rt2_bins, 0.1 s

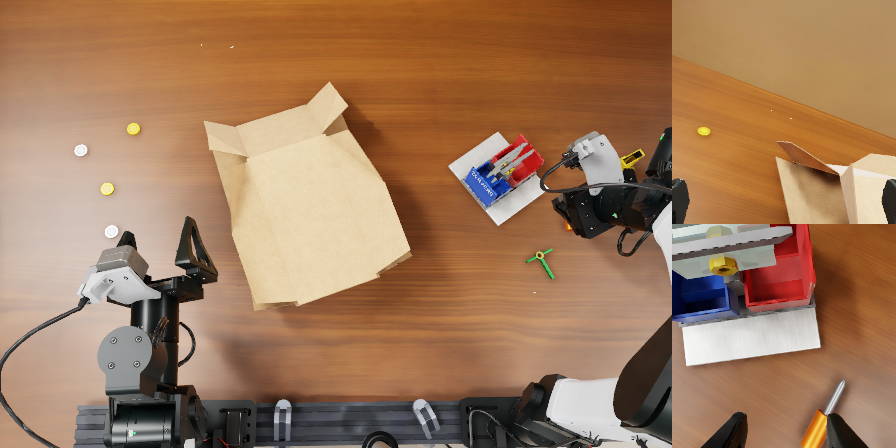R 321 -326 84, 40 23 -89, 44 -90 -4, 39. L 242 263 185, 100 6 -7, 8 -94 34, 92. Camera 29 37 896, 30 -1 -95, -1 -100 0

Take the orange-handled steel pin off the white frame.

0 117 125 124 126 135 110 125 128 128 128 128 128 128 0
